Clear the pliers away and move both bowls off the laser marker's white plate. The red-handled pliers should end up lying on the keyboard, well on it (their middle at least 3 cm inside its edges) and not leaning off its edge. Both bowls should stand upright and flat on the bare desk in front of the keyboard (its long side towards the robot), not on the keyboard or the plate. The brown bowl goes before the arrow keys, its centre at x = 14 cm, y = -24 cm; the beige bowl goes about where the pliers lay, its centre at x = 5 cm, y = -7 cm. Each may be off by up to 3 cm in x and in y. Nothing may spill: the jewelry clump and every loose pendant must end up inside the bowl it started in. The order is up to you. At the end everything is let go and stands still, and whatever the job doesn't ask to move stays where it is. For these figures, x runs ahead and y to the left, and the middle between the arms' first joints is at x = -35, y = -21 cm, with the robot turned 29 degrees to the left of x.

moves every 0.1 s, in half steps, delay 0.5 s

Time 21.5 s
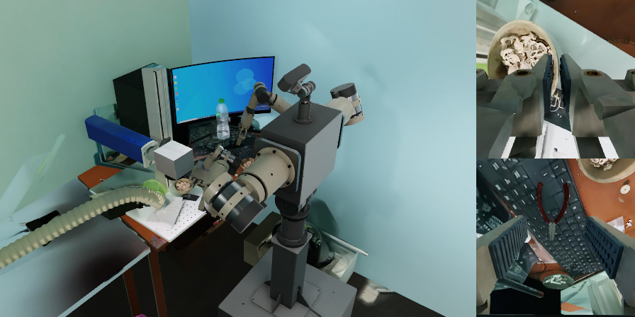C534 R501790713467594499503500400052e576755706 L447809647460583538590544498005e473759555

L500492500
L498482500
L498474500
L500480500
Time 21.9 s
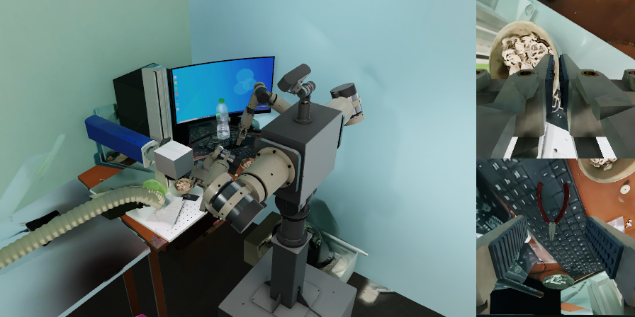C534 R501790713467594499503500400052e576755706 L447809647461584538590543498005e474759555

L500486502
L498492502
hold
hold
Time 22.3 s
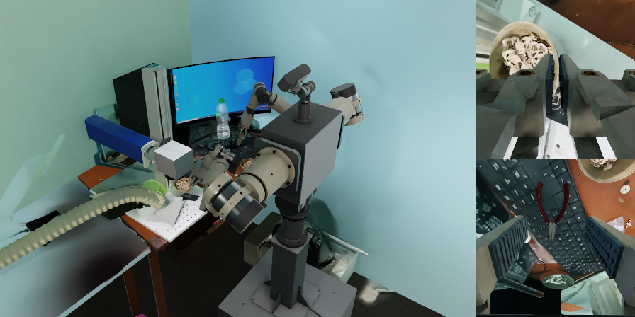C534 R501790713467594499503500400052e576755706 L447806647461584538590543498005e474758555

hold
L506500499500504502496
L512500500500508502496
L526500502500516500496
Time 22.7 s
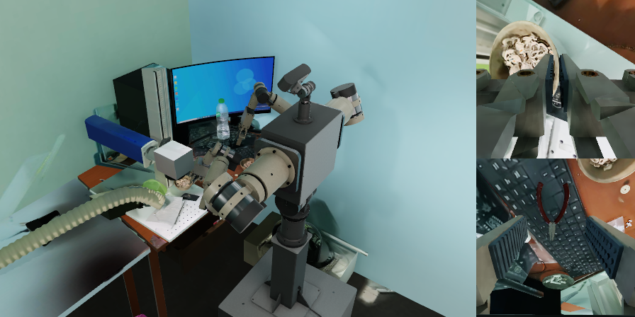C534 R501790713467594499503500400052e576755706 L447804647461584538590543498005e474757556

L538500502500524500496
L552502503500534500496
L566502503500542500496
L570502504500544500496
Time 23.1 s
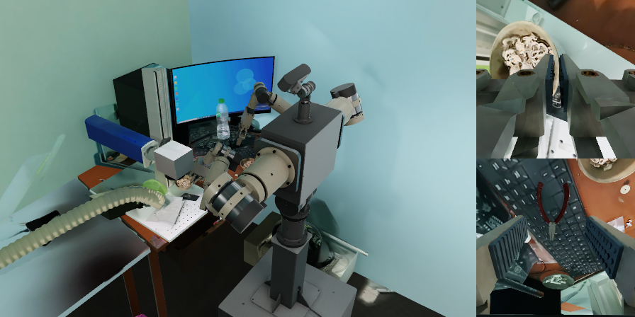C534 R501790713467594499503500400052e576755706 L448804647461583539590544495005e474759555

L572500504500546500496
L574500504500546500496e512518488
L574500504500546500496e519516493
L574502504500544498496
